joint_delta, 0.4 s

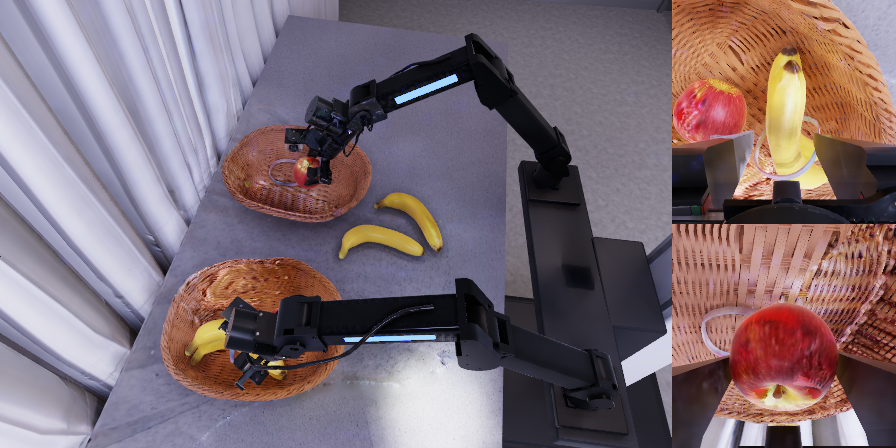R joints 5 136 106 -30 1 -1, 570 -199 84, 51 5 -86, -11 99 -1, 74. L joints 3 148 133 -54 13 30, 580 253 98, 36 -19 -91, 47 88 0, 55. Camera 407 532 958, 7 -55 -83, -99 -13 0

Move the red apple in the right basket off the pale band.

R534467435488502503460 L517375350519509520501
